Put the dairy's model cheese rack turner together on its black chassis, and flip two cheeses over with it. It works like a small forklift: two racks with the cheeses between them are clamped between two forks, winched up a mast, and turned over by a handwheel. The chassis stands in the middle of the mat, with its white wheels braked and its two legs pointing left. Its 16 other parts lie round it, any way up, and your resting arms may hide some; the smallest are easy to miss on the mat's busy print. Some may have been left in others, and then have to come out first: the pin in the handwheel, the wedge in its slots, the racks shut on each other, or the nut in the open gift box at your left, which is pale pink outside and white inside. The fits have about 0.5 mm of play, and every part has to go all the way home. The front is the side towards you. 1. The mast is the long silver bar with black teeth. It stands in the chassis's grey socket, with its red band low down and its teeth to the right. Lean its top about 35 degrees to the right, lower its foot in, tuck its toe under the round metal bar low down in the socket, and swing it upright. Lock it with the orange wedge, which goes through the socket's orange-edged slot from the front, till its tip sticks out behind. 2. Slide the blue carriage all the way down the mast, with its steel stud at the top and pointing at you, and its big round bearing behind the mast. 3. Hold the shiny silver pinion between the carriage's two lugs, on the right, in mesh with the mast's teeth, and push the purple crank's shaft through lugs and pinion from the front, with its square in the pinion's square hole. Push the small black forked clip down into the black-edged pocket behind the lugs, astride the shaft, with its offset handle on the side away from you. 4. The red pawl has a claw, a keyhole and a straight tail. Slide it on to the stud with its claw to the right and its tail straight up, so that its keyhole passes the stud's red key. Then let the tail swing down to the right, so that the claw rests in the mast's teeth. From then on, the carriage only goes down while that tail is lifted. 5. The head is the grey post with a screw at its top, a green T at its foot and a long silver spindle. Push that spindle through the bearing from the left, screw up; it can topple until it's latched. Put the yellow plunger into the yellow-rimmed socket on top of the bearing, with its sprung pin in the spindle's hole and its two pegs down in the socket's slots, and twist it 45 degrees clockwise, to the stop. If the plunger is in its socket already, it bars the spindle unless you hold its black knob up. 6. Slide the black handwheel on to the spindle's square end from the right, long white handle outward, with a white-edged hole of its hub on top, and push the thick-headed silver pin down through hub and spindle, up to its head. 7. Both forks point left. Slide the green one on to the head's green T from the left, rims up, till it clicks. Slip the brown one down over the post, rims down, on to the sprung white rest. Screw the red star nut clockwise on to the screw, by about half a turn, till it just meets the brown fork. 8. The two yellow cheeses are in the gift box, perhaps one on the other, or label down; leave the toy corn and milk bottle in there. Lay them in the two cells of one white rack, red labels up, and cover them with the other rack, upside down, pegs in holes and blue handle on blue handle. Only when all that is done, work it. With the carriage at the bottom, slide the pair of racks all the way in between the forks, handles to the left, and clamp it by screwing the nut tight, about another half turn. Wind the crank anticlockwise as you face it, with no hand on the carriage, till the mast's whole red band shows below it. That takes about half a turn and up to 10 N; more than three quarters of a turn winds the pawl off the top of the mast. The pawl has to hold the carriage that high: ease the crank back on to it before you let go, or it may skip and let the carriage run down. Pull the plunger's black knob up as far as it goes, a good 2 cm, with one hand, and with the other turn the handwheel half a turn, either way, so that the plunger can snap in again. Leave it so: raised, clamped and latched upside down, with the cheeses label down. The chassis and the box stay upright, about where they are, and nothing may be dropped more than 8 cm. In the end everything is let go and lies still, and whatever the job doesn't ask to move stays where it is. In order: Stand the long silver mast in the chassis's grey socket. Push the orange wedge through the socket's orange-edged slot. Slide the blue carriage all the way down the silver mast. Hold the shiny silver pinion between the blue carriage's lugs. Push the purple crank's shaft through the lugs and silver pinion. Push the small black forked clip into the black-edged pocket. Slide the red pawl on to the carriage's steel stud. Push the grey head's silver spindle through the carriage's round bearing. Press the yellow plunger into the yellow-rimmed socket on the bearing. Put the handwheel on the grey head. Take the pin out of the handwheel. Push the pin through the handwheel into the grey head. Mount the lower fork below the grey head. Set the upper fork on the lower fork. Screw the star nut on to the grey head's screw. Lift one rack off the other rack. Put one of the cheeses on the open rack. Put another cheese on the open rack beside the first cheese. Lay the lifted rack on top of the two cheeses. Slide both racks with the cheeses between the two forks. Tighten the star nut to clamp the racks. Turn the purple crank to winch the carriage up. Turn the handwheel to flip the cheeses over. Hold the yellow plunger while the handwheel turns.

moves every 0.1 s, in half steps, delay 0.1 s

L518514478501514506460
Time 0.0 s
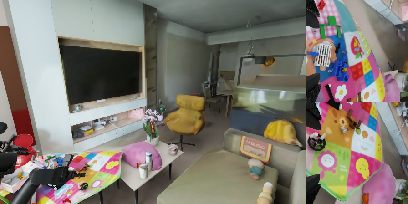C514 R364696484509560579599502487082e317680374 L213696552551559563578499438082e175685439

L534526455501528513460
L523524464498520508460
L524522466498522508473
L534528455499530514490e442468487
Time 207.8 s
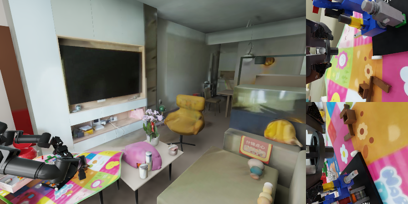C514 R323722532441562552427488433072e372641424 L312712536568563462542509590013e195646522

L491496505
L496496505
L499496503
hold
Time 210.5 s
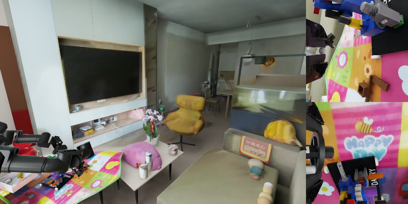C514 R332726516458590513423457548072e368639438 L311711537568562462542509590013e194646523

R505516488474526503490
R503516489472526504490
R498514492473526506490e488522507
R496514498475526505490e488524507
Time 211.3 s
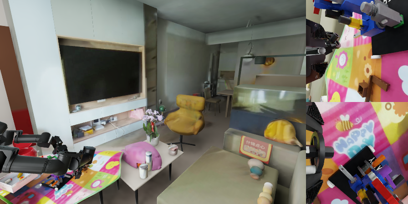C514 R331731515451587498455477586072e364644442 L311711537568562462542509590013e194646523

R491512505474526508490
R490512506476528507490
R491512505476528507490
R489510501475526509490
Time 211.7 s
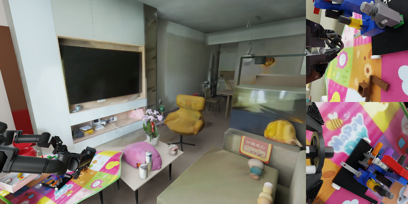C514 R330733516446584493475492596072e361647444 L311711537568562462542509590013e194646523

R489510504477528508490
R492512502477528508490
R489510497477526513490
R489510497477528513490
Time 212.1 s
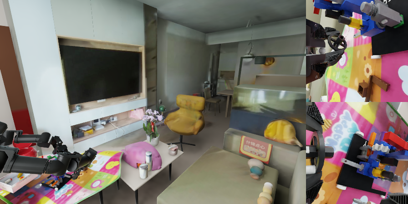C514 R329735516438578491495508600072e359649445 L311711537568562462542509590013e194646523

R494510497476528511490
R490508499479528512490
R490510499479528512490
R488514500478526510490
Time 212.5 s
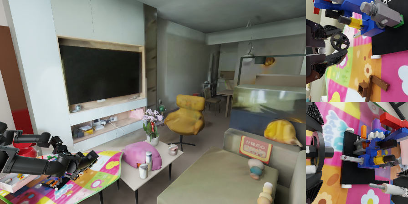C514 R328737515430571493515524596072e358651445 L311711537568562462542509590013e194646523

R485514502480524509490
R479512503488514507490
R483512503495506503490e485518502
R482510505
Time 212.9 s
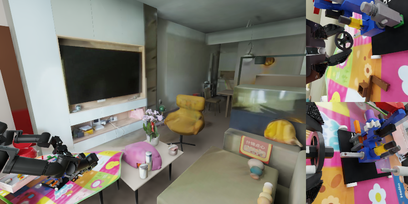C514 R325740515427568494524535591072e356653446 L311711537568562462542509590013e194646523

R483506507
R487506505499502503490
R487506505
R487508505
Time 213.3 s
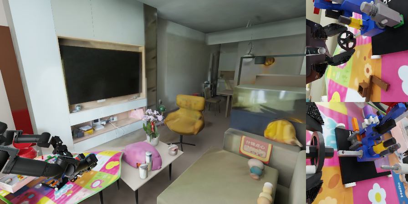C514 R323741516425566495525536590072e354655446 L311711537568562462542509590013e194646523

R487506505498502501490
R492502502
R496500500
R495500503
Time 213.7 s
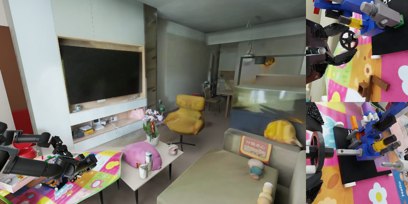C514 R322742516425566495526536589072e353656447 L311711537568562462542509590013e194646523

hold
R497498502
R496498500
hold
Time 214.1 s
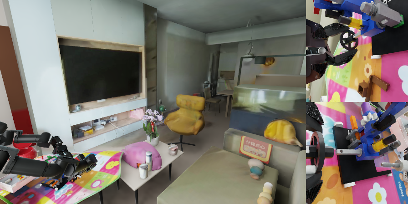C514 R321742516425566495525536590072e353656447 L311711537568562462542509590013e194646523

hold
hold
R500498500
R498498501
R493498504
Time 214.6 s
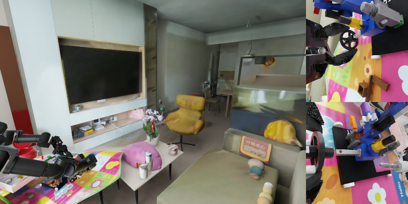C514 R322742516425566495526536590072e353656447 L311711537568562462542509590013e194646523

R489498504
R487498505
R486498503
R486500503
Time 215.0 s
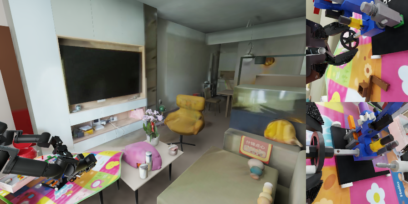C514 R320742517425566495526536589072e353656447 L311711537568562462542509590013e194646523

R486498503
R492500502
R494500501
R496500500
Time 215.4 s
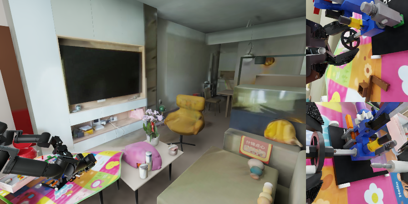C514 R319741517425566495526536590072e352656448 L311711537568562462542509590013e194646523

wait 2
R488500507502494499490
R477500513500488500490
R468500513500492500490
R469502511
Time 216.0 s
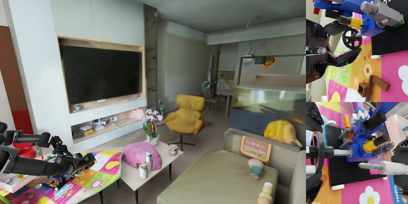C514 R314741519425566491521536591072e350656450 L311711537568562462542509590013e194646523

R483500503
R480500502
R480502505
R477500504
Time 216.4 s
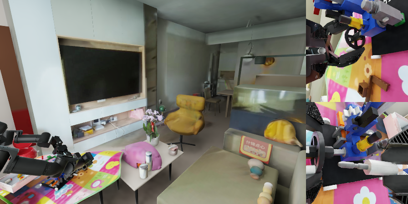C514 R311741520426566492522536591072e350656451 L311711537568562462542509590013e194646523

R483500503
R483500503
R479500503
R475500505
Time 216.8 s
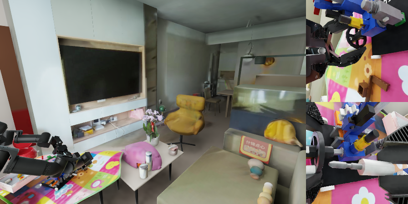C514 R310741521426567492523536590072e349656451 L311711537568562462542509590013e194646523

R473500506
R471500505
R469500506
R471500505
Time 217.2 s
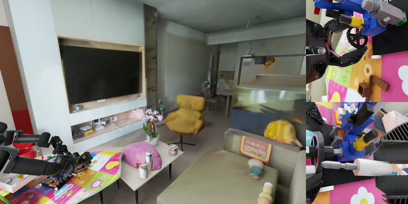C514 R307742521426567492523536590072e349657451 L311711537568562462542509590013e194646523

R479498503
R496500500
hold
hold
